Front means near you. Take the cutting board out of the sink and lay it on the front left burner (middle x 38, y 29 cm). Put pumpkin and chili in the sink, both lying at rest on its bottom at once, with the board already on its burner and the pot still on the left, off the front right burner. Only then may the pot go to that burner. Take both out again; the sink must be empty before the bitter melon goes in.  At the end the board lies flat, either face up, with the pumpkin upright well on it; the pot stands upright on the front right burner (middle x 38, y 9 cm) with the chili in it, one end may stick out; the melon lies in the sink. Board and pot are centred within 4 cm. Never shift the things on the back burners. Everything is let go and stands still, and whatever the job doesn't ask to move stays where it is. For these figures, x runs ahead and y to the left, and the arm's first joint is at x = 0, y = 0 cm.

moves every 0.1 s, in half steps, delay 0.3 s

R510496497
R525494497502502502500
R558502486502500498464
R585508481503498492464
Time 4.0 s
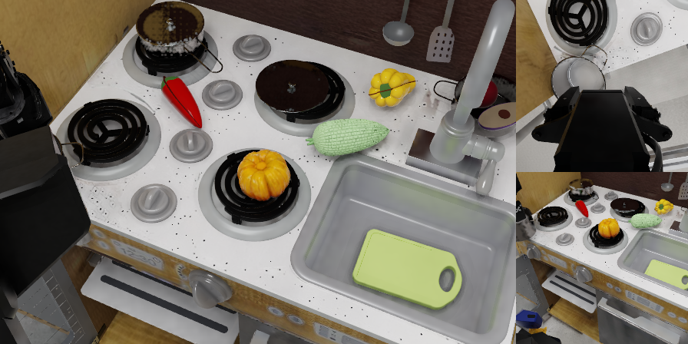C553 R443630347497599514430488570056

R619514475501498486478
R638516473502496484500
R652516474500496480500
R656516475500496478500
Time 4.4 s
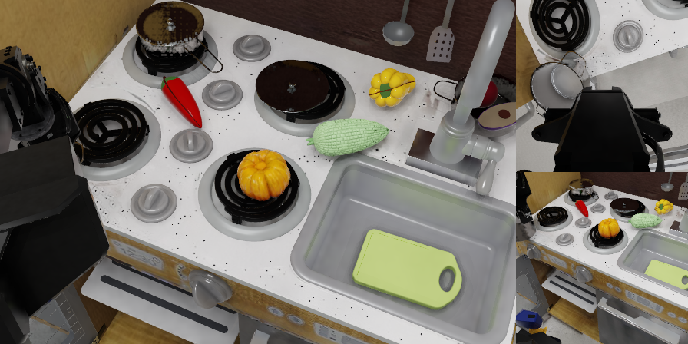C553 R450631343499599513428490568024

R656522475499496476500
R656530475495496475500
R653532478493494475500
R655532480495494475500
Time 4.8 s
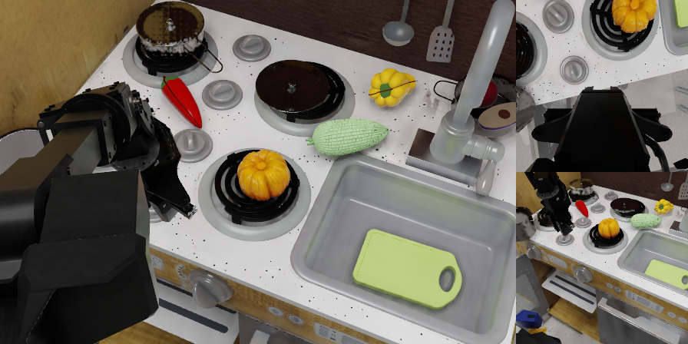C553 R476634338511598514421500561020

R655534484494496477500
R656538489494498477500
R654544492494498477500
R651550494494496479500
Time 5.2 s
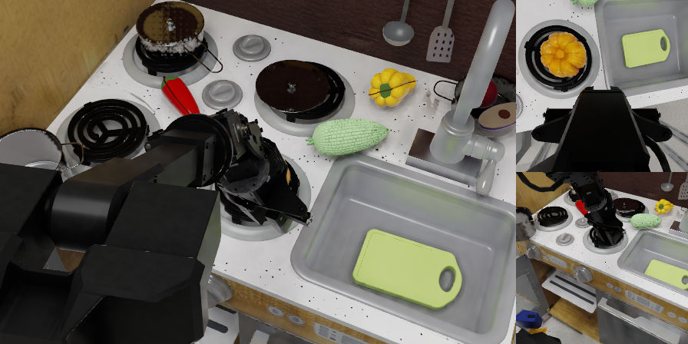C553 R508638336530594516416518552020

R644558491494498483500
R640564491493500487500
R613560492497502494500
R590556490500506500500
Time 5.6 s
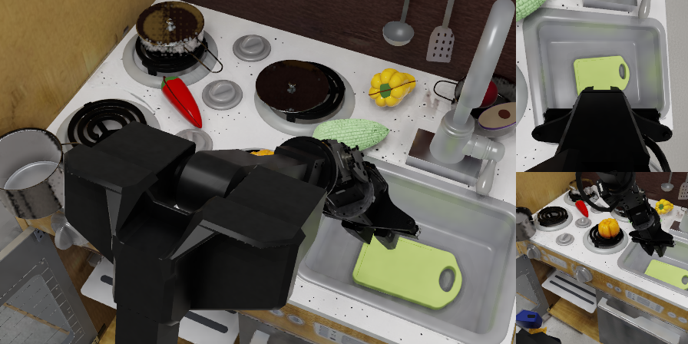C553 R536646336544588515418533546020

R557542492
R535532494
R519520496
R510508499
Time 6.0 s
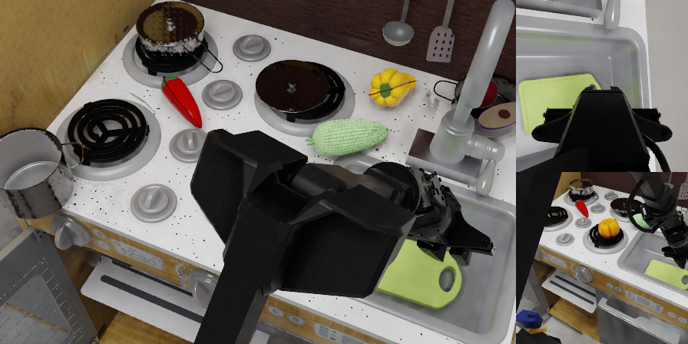C553 R554655336548586514419538544020

R508504499
R508502499
R508502499
R508502499
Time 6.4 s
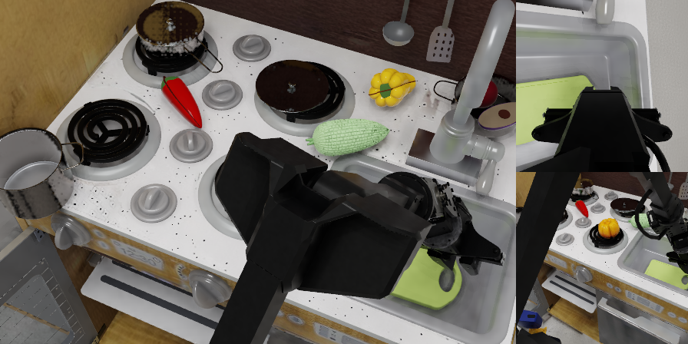C553 R557658336548587513419538546020

R506502499
R504502500
hold
hold
hold
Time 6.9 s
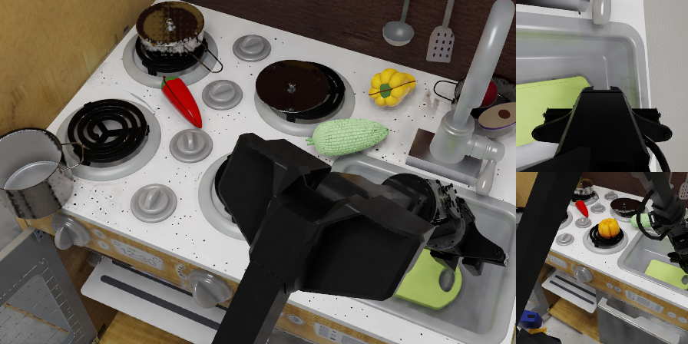C553 R558659336548587513420538546020

hold
R494514501498498500500
R488528503496496500500
R488532501
R492530503
R496522502
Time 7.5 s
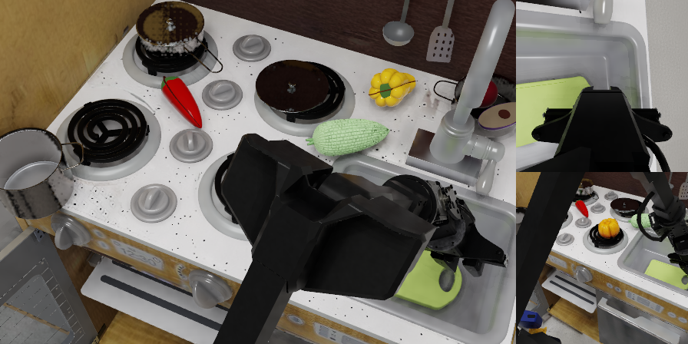C553 R558660335548587513419538545020

R498516504
R494504501504500504500
R490496499507500511500
R492494503510496519500
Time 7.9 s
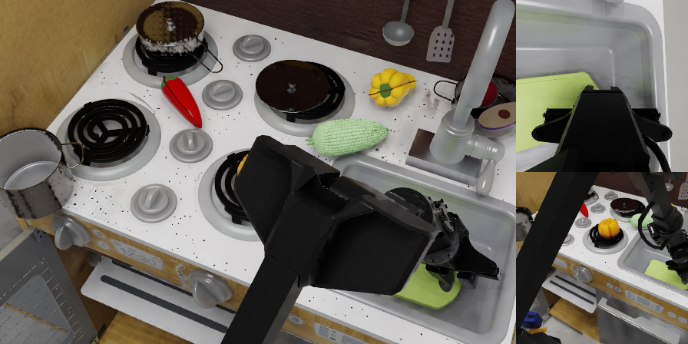C553 R558665335548587512419539545020

R495494510514494524500
R492508499509496525500
R489516493507496529500
R488514495507494529500
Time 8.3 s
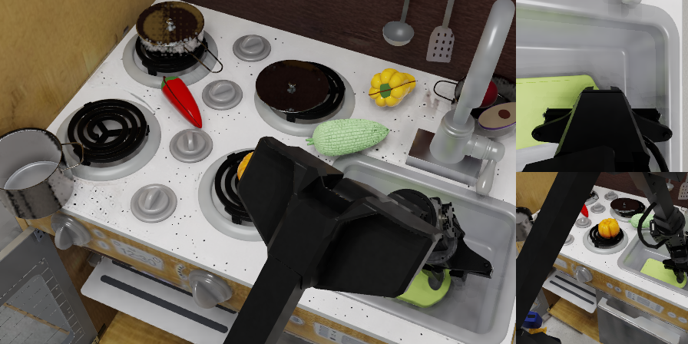C553 R555666336540590517414530542020

R492508497509494527500
R496506496504500517500
R500504496501504506500
R496504498500502502480
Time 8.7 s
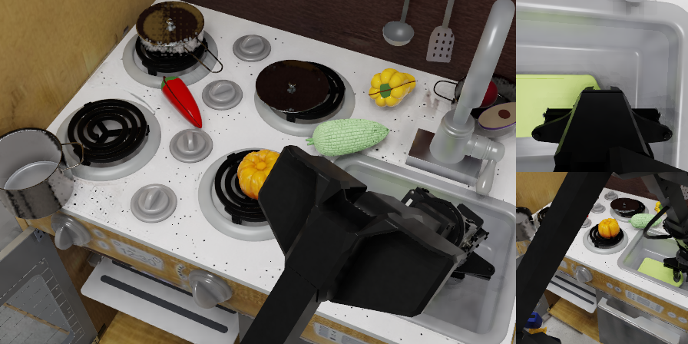C553 R553667337519594527407508536020

R496504498500502502480
R496502498498500502491
R494504497498500504491
R496502500500502502491
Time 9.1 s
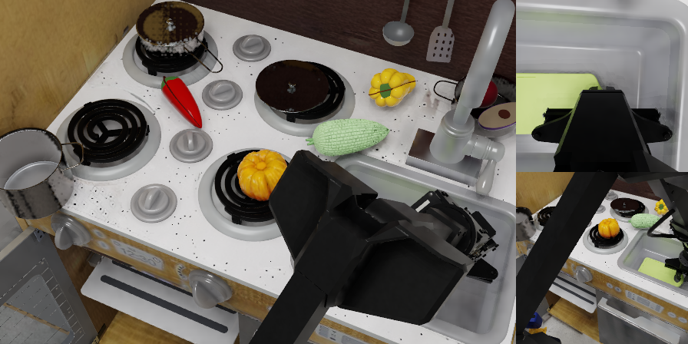C553 R553667337515595528407504536010

R498482496
R498458496498500500491
R498452498
R502454500
R500472500
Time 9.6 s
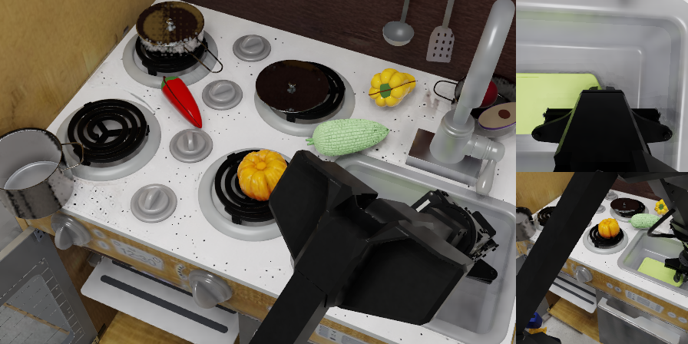C553 R552667337514595527407503537010

R500488498
R498496498
R498496498
R498496498
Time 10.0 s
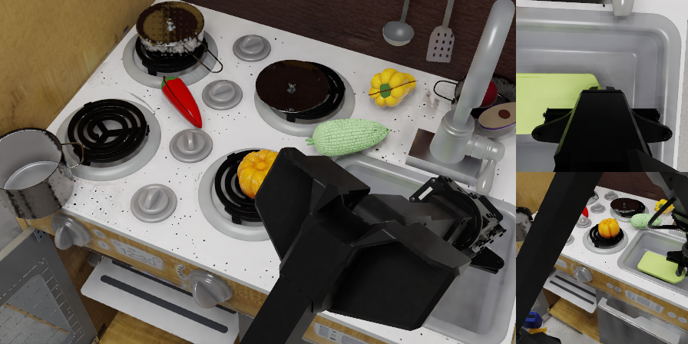C553 R553661337514595528407503537010

R498496498
R498496498
hold
hold
hold
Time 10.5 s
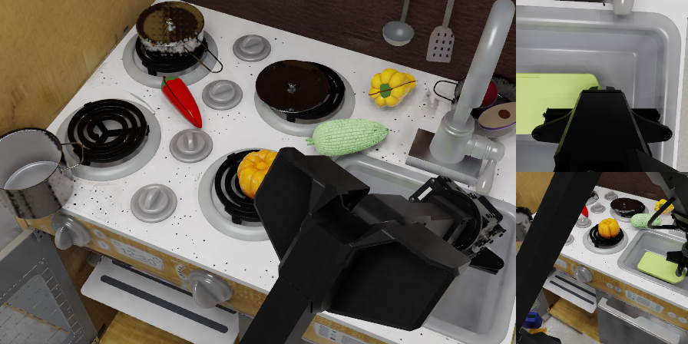C553 R552661337514595527407503537010

hold
R494476503
R487456509500496500491
R476418516
R462394514
R437384527
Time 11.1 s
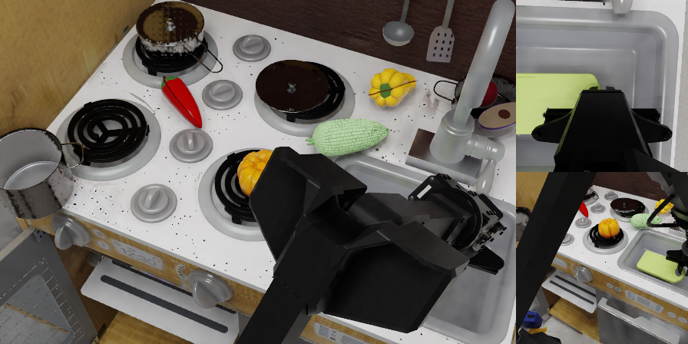C553 R552658336513595526407503538010

R413386541504496496491
R390410554502494496491
R373432563502492496491
R360468571502490498491
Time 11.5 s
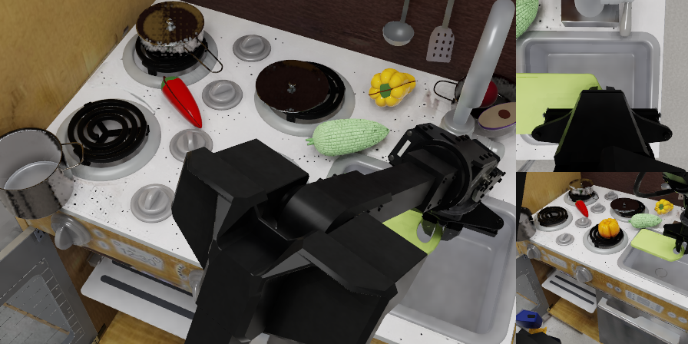C553 R544639338514596526408502540010

R355494577500490500491
R353514577498488500491
R353522575500488498491
R352534571500488498491
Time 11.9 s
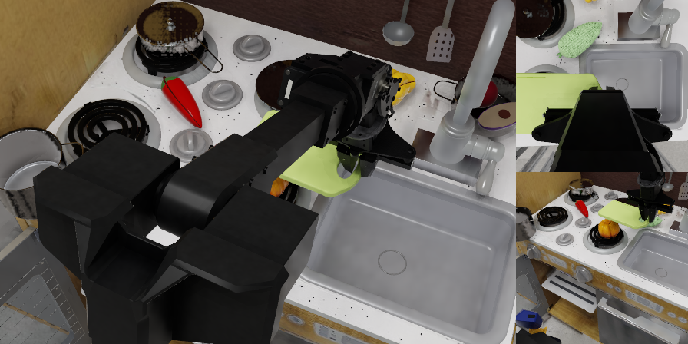C553 R526628347515595526409503542010

R350544564500488500491
R353548557500490500491
R358550549498490500491
R379546537498490500491
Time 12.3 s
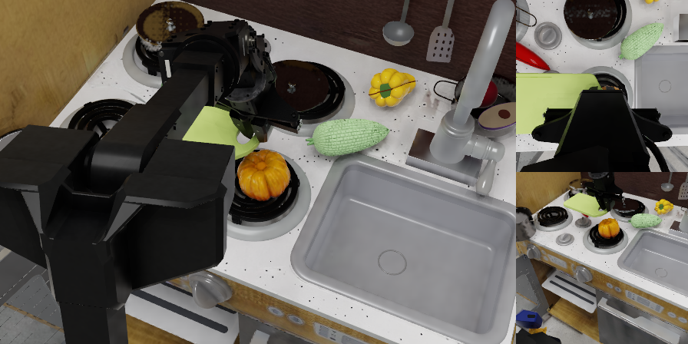C553 R497631361515595527409503541010

R403542526500490500491
R436534517502494500491
R456528515504494500491
R477526508502496500491
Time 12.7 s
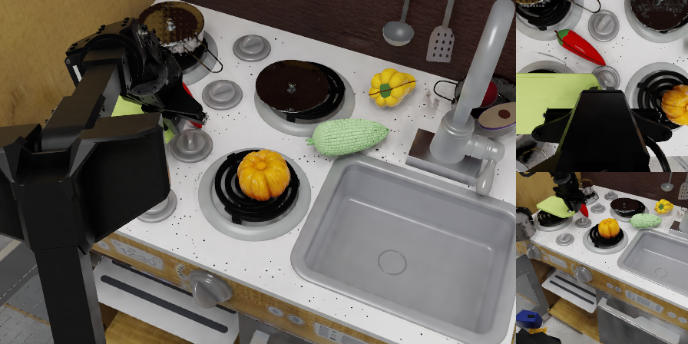C553 R474639369515595527408503539010

R488524503500498500491
R492516501
R492508503
R491504505502496502514
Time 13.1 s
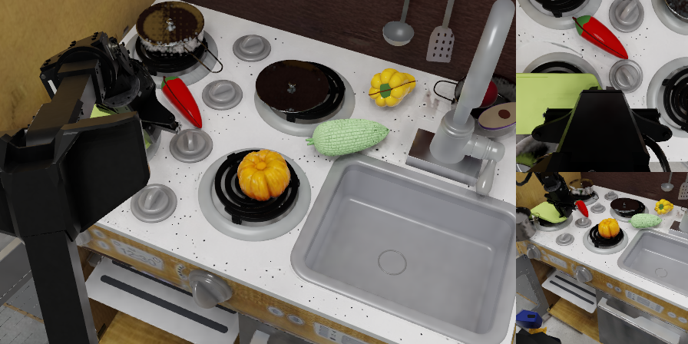C553 R468644370515595527408504538010

R491504505502496502509
R492506503502498500506
R494506503
R494504501
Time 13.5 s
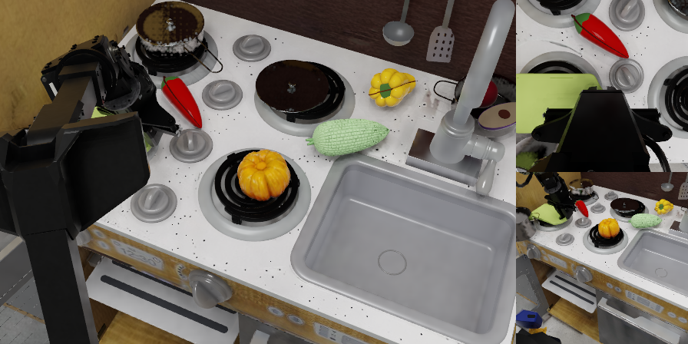C553 R468645370515595526408504538016

R494504501
R496504502
R496502500
hold
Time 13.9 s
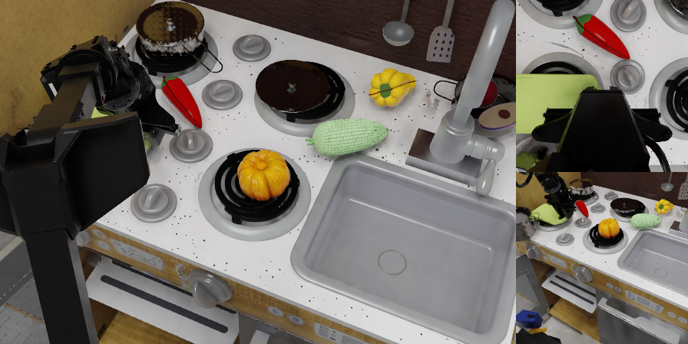C553 R468645371514595527408503538019

hold
R504476502500502502500
R507448507502504504500
R525442493498496502500
R543452476492492499500
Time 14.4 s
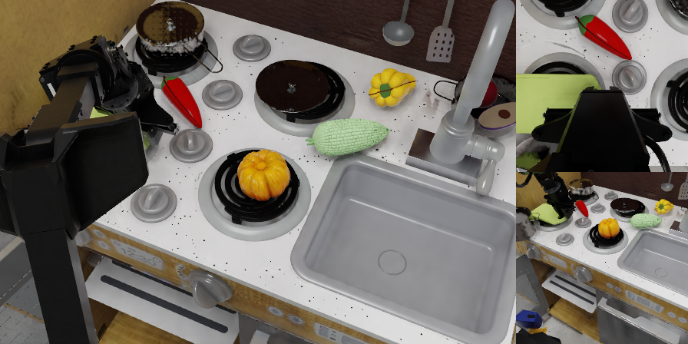C553 R467645371514595528407503538019

R571442459482478498538
R605444443470464495538
R625448441470464497523
R629458439468464501505
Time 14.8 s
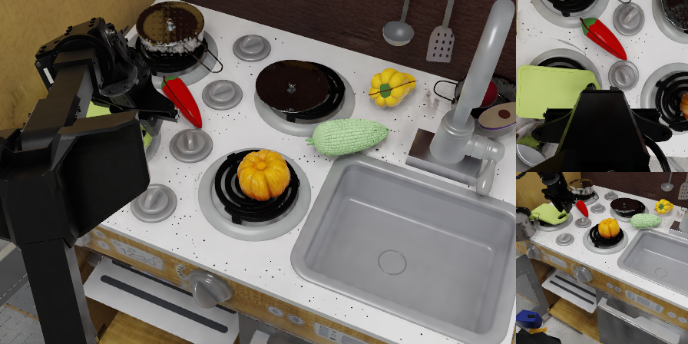C553 R469639368513596523404507526026

R610478449478480502500
R593490460490496503500
R557508474
R532522485498506502500
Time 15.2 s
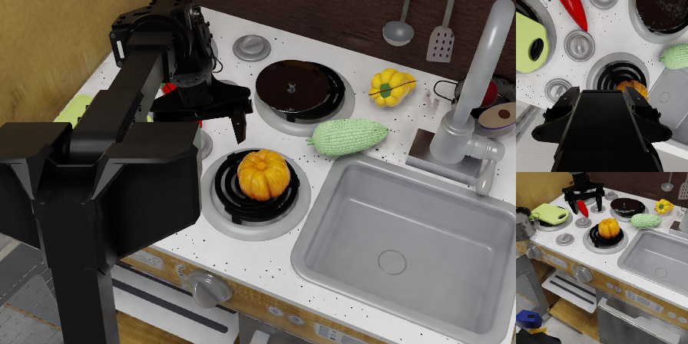C553 R487632358513599506401513492056

R515516492
R509504495
R509498495
R509496495
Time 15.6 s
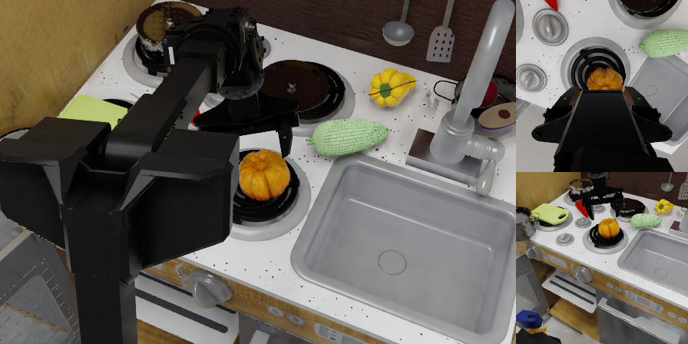C553 R499633354512599501401513489056

R509498495
R509498495
R504496498
hold
hold
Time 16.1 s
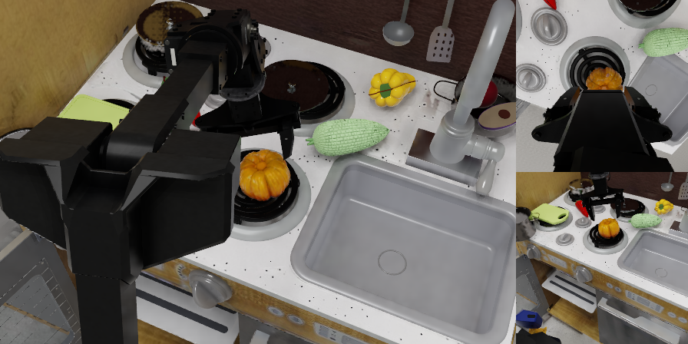C553 R499633353512599501401512490056

hold
R504516500
R508530503
R506530501
R504530496498500502500
R502522498
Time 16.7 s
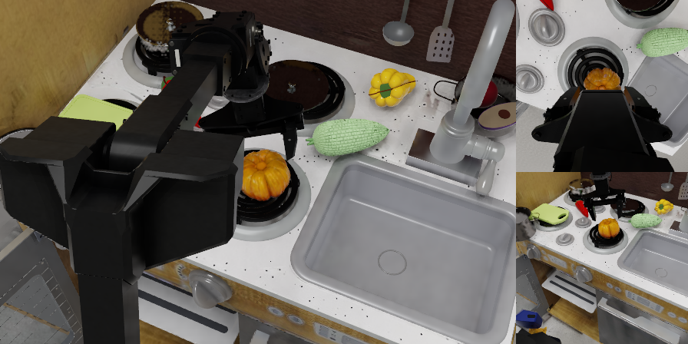C553 R500634354512599502401512490056

R500518498
R500512500
R500506500
R500502500500500500495
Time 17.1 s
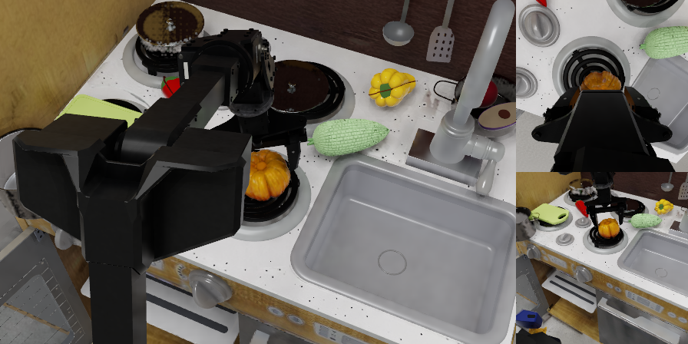C553 R501639354511599502401512490056

R500502500500500500495
R500502500500500500492
R498502500500500500492
R500502500500502500492
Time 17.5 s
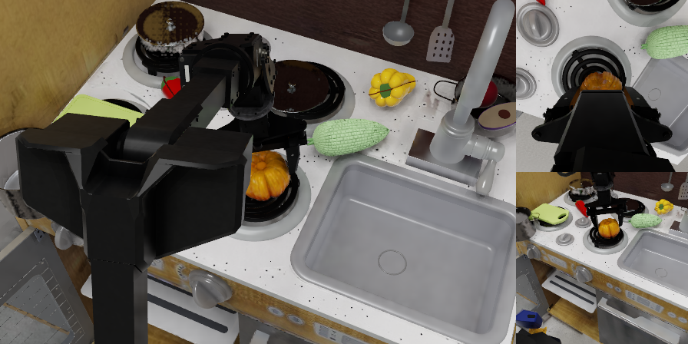C553 R501640353511599502401511490054

R500500500500500500492
R500502500500500500495
R500500500500502500506
R500476502502500500500
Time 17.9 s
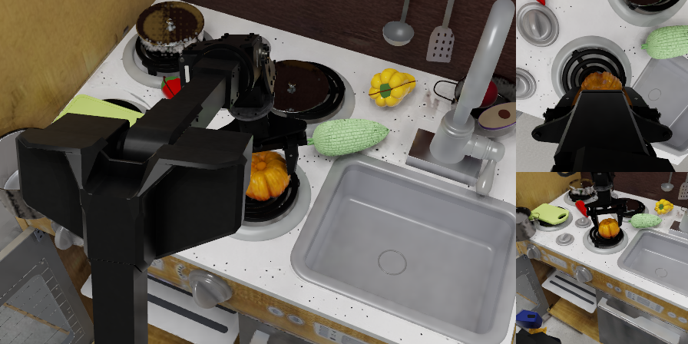C553 R501640353511599502401511490051

R502450504
R502458504
R501476506
R501486506
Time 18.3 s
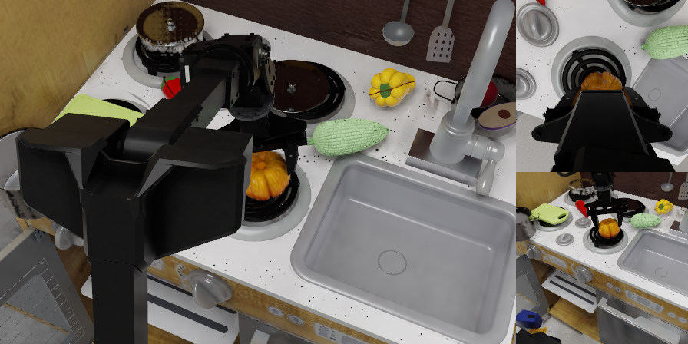C553 R501640353511599501401511490051

R499488506
R501488506
R501488506
R500492504
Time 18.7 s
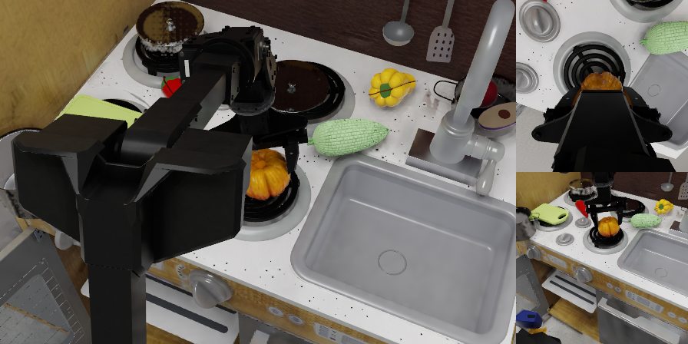C553 R501638352511599500401511490051

R500494502
hold
hold
hold
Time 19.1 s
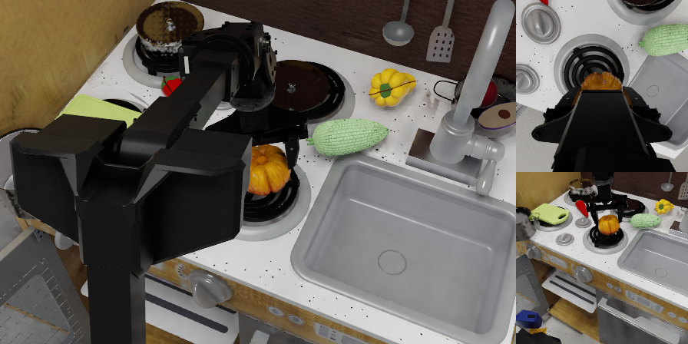C553 R501637353511599501401511490051

hold
R510488497
R521478494
R556490486502502502500
R587510477499502506500
R612536470499504508500
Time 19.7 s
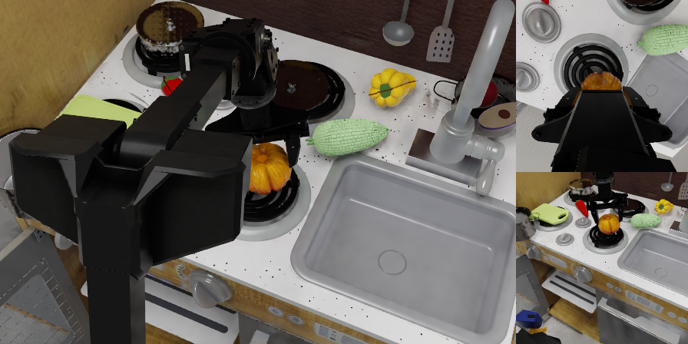C553 R502635353511599500401511489051

R624556467499506510500
R603580473499508510500
R581598479497508510500
R546594485497504508500
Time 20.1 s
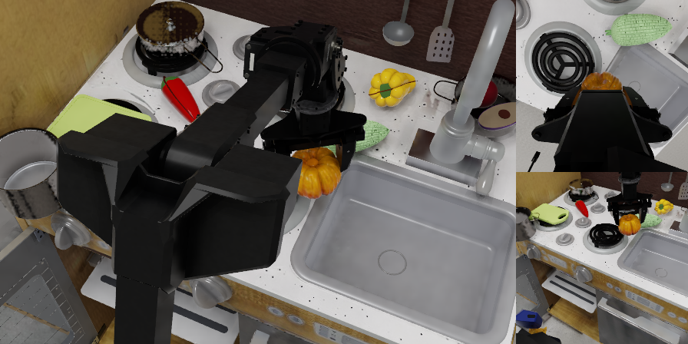C553 R517635349506600502401507486051

R521586492497502506500
R506564497
R502548498
R502532500
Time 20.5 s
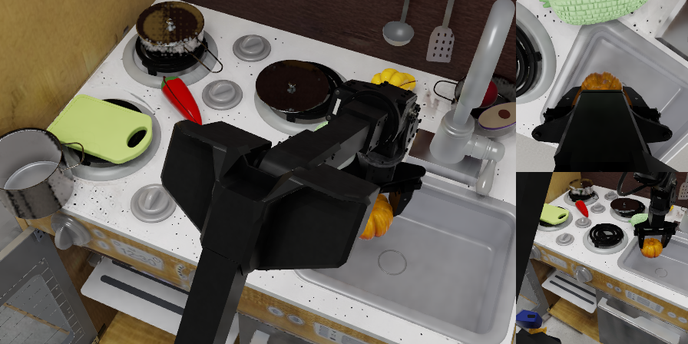C553 R530649347501600502401501488051

R500524500
R500516500
R500512500
R502508500500500498514
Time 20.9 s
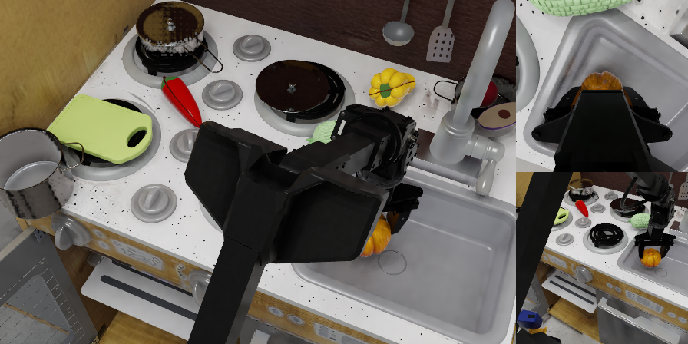C553 R531658347500600501401500489051

R500506500500502498506
R500506500
R500506500
R498506498
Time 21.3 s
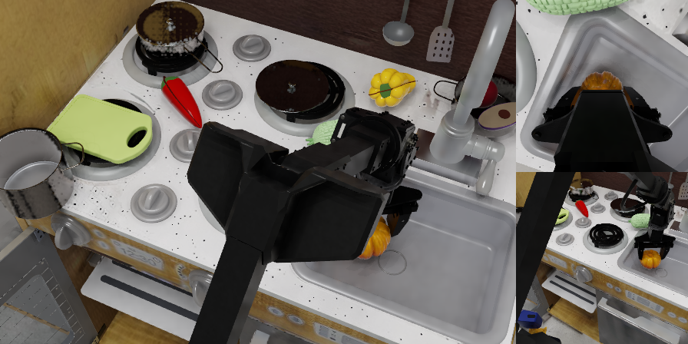C553 R531659347500600501401500489054

R500504498
R496482496
R495460493498500502500
R496458498
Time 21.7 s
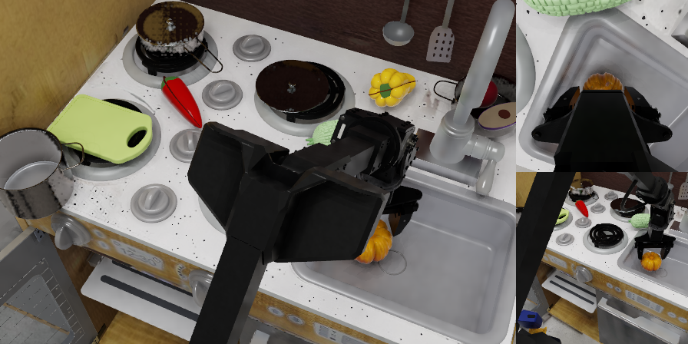C553 R531660347500600501401500489056

R498462498
R498478498
R498488498
R498496496
R498496498
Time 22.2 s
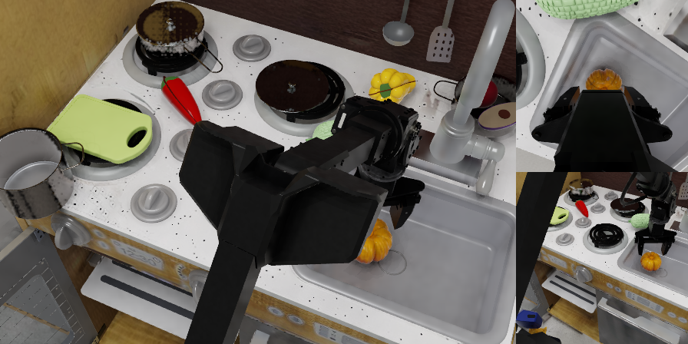C553 R531655347499600501401500489056

R498496496
R498496496
R498498498
hold
hold
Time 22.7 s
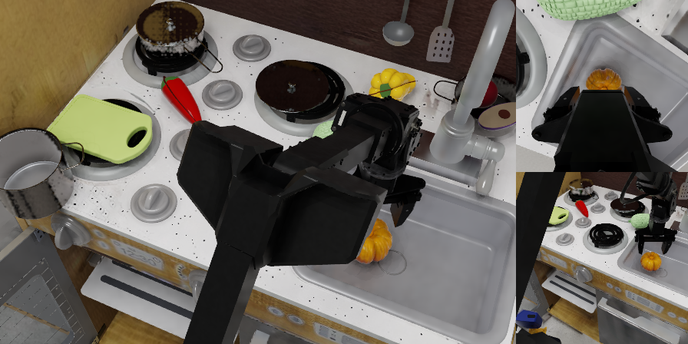C553 R531654347499600500401500489056

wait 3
R493480509502498500500
R484458520504498498500
R461442540510492497495
R440434552514486500495
R408440571522476500492
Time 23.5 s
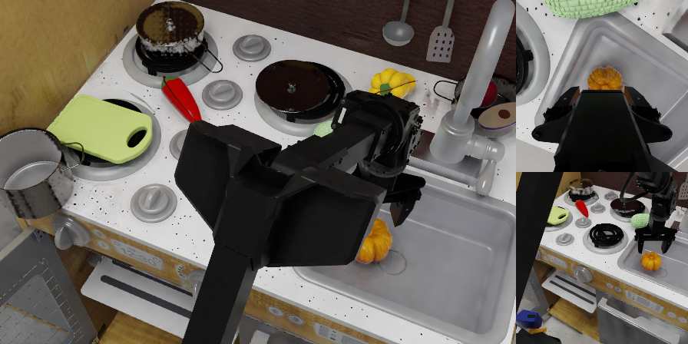C553 R530652346499600500401499489056

R392446585528470499493
R382468586526466499500
R378488583524466499500
R374496583524466499500
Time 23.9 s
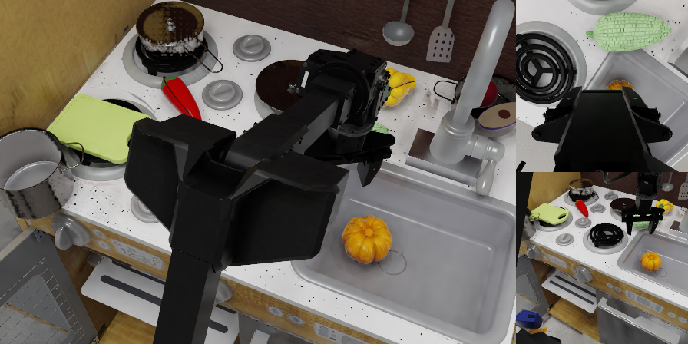C553 R521643352498600505402499483049

R374498585526466497500
R381502582523472496500
R387512576519476496500
R411516561510486497500
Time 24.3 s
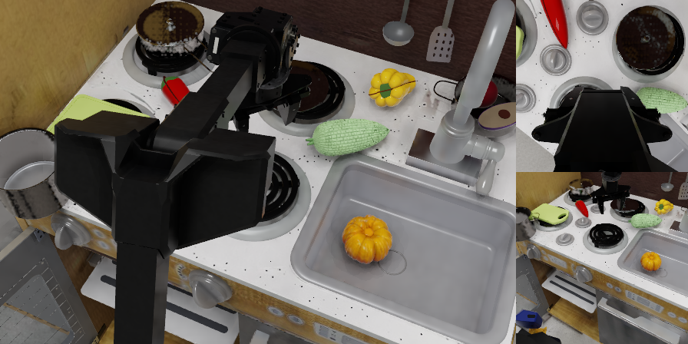C553 R498636370497597525408507462045

R427518544502494500500
R457522528
R476522518
R491516509
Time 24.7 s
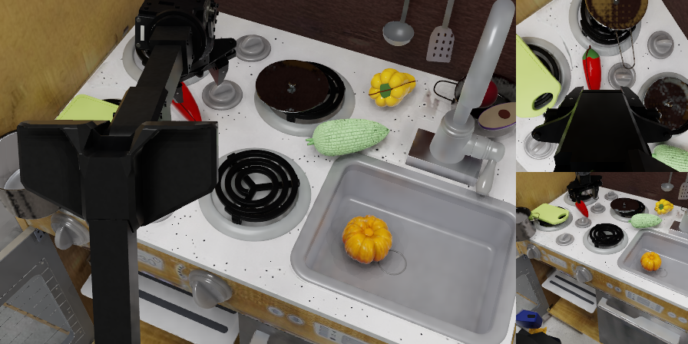C553 R480637383494594535413512453045

R497506506
R498500504
R497500506
R495500506
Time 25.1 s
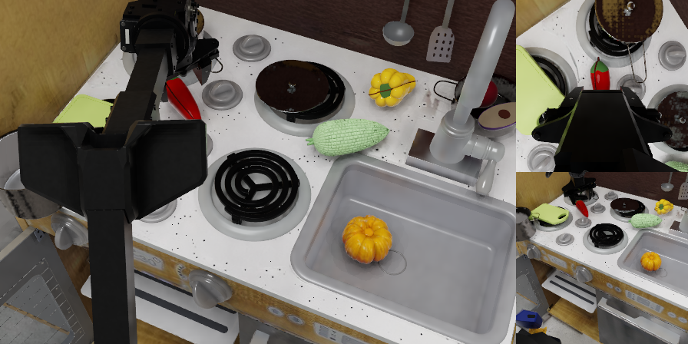C553 R476640386493594534413511452045

R497500506
R496500502
hold
hold
hold
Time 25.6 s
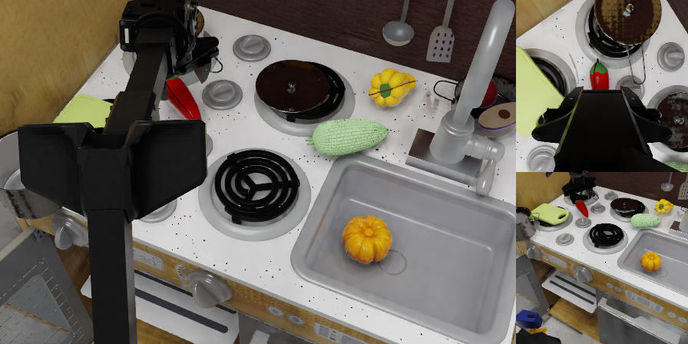C553 R476640386493594534413512452045

hold
R497518510
R496534518504498498500
R497544514
R495540512
R497528510
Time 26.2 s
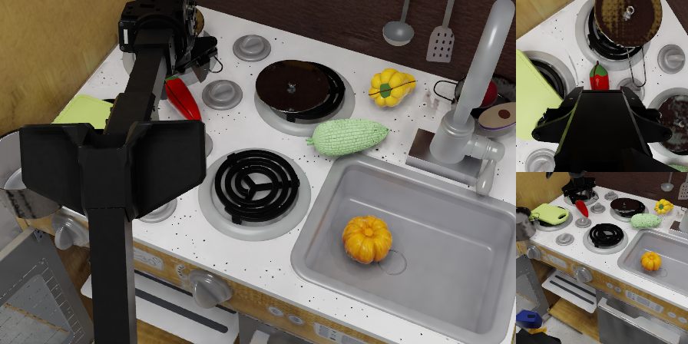C553 R475641387494593535413512452045

R497518508
R499510506500500500460
R502504504500500500460
R502500500500500500471
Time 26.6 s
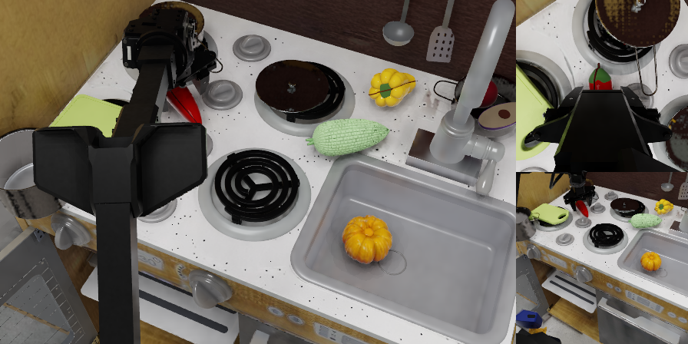C553 R475649389494594534414512451045

R502500500500500500475
R500500500502500500475
R502500500502500500475
R498478500
